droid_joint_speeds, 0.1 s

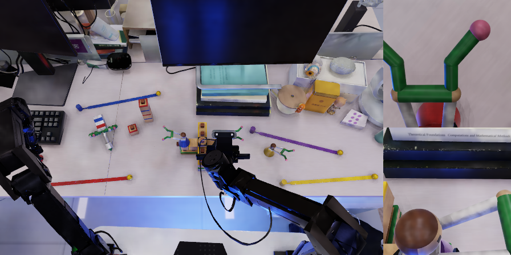R joints 48 97 50 7 40 28, 356 -64 102, 86 0 -51, 1 -100 2, 32. L joints 36 128 108 -71 -24 -98, 307 605 60, -29 31 -91, 73 68 -1, 23. Camera 13 3 945, 43 4 -90, 4 -100 -3

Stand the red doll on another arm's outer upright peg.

[0.02, 0.00, 0.01, -0.02, 0.01, 0.01, 0.78, 0.00, -0.01, 0.04, -0.03, 0.00, 0.00, 0.89]
